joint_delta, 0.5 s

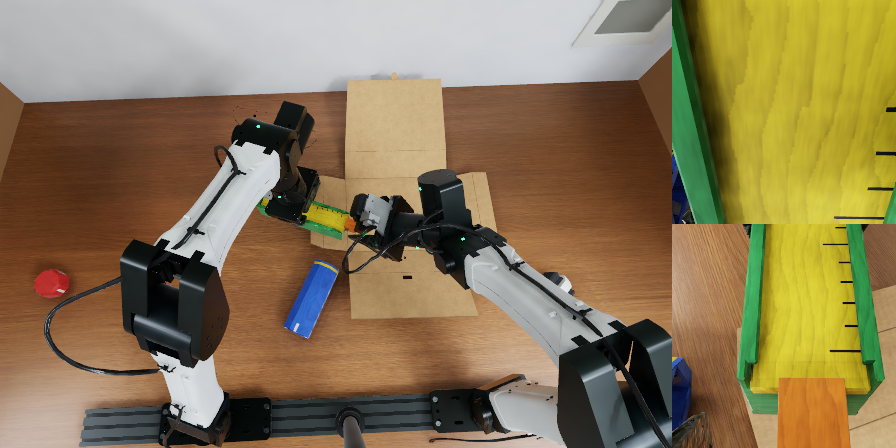R joints 18 88 46 -2 -40 -37, 327 -28 135, 33 77 -54, 93 -35 7, 50. L joints -22 117 100 -69 9 -89, 372 77 110, 0 -16 -99, 92 -38 6, 47. Camera 68 20 797, 37 -1 -93, -4 -100 -1

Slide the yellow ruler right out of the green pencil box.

R524535495544520526499 L499500500500500500490
